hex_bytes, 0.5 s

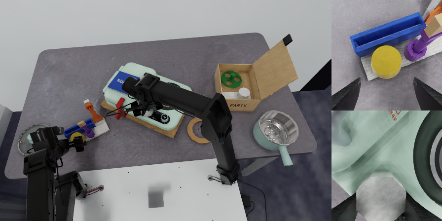R -90 752 432, -8 97 22, 94 0 33, 49. L -403 772 293, -8 82 57, 99 0 14, 65. Camera 865, -1 87 50, 100 1 0

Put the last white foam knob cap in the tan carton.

85D8096607FE7F880491C8008008008008008003F9
